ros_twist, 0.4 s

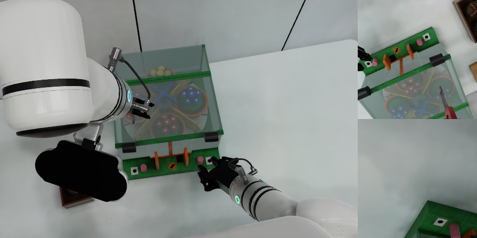R 307 -71 76, 60 24 -77, -37 93 0, 26. L 375 63 284, 40 -11 -91, 47 87 10, 7. Camera 103 35 782, 42 -8 -90, -19 -98 0

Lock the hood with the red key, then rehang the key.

right_twist: {linear: {x: 0.001, y: 0.000, z: 0.001}, angular: {x: 0.00, y: 0.00, z: 0.00}}
right_gripper: {position: 0.025}
left_twist: {linear: {x: 0.126, y: 0.055, z: 0.001}, angular: {x: -0.04, y: -0.06, z: 0.25}}
left_gripper: {position: 0.000}
